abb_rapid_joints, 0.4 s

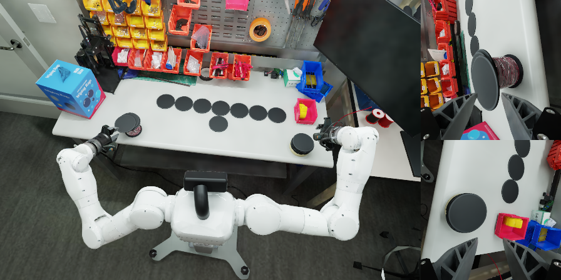R joints -144 -7 177 -90 5 -16 89, 408 -514 220, 54 10 -83, 82 16 55, 33. L joints -66 42 33 -104 11 -38 -68, 411 477 124, 79 -27 -54, -51 19 -84, 32. Camera -194 -13 1202, 48 1 -88, 5 -100 2
T_ROB_R: MoveAbsJ [-144.2,-6.8,177.4,-90.4,5.1,-16.4,89.2], vmax, fine, tool0;
T_ROB_R: g_MoveTo 32.8;
T_ROB_L: MoveAbsJ [-66.1,42.2,33.3,-104.2,11.1,-37.9,-68.3], vmax, fine, tool0;
T_ROB_L: g_MoveTo 32.4;

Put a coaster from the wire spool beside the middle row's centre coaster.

T_ROB_R: g_MoveTo 31.7;
T_ROB_L: MoveAbsJ [-66.5,41.2,39.2,-102.7,15.9,-36.5,-60.7], vmax, fine, tool0;
T_ROB_L: g_MoveTo 32.3;
